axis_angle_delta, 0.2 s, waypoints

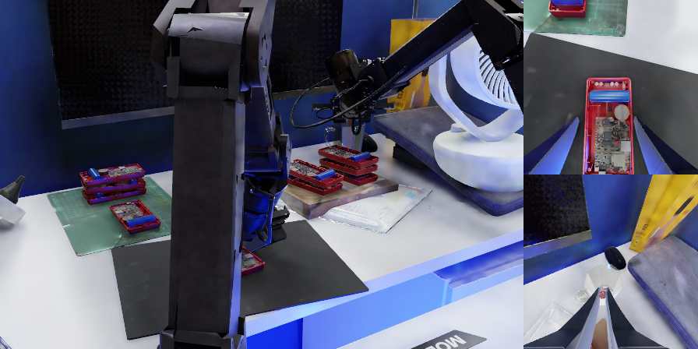R 576 -331 137, 73 -56 -40, -60 -80 3, 9. L 342 101 16, 54 6 -84, 7 -100 -2, 79. Camera -327 438 427, 81 -48 -35, -51 -86 -1

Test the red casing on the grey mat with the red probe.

right position: 0.0 0.0 -0.3; rotation: 0.55 -0.62 0.56 0.9; gripper: 3.2
left position: 0.3 -0.4 -0.1; rotation: -0.73 -0.15 -0.66 1.1; gripper: 4.7
